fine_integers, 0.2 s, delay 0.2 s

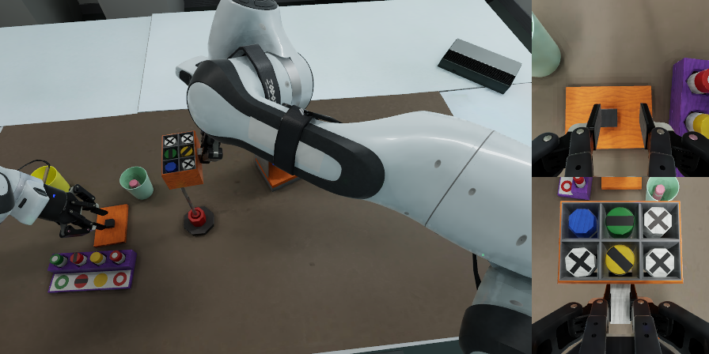R 533 92 274, -4 36 -93, 100 7 -2, 19. L 495 402 77, 1 -47 -88, -100 -6 2, 40. Camera 145 -5 810, 51 -5 -86, -10 -99 0
53291,9160,27433,-19371,-20779,-3402,1915,49461,40235,7727,20060,-18890,4782,3964

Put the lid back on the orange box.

53297,9163,27437,-19376,-20776,-3404,0,50749,40571,6462,20174,-18811,5041,3958
